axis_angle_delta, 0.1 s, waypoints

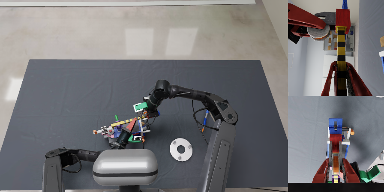R 435 -76 265, -7 26 -96, -97 -26 0, 25. L 412 -5 225, 87 -50 0, -1 -3 -100, 12. Camera 65 -30 1208, 45 -3 -89, -3 -100 2

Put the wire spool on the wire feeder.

right position: 0.1 -0.5 0.1; rotation: 0.44 0.34 0.83 0.5; gripper: 0.0
left position: 0.0 -0.2 0.1; rotation: -0.52 0.05 -0.86 0.3; gripper: 0.0
